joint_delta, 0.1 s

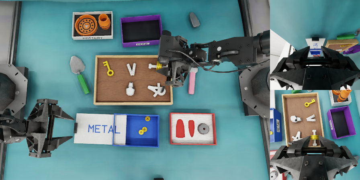R joints -13 3 49 -5 1 1, 80 -89 55, 12 59 -80, 99 -15 4, 32. L joints -36 -17 58 34 28 120, -123 202 86, -4 -50 -87, 100 -6 -1, 47. Camera -128 -3 673, 20 0 -98, -2 -100 0

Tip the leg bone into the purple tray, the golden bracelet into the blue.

R490405469670600300468 L500500500500500500501
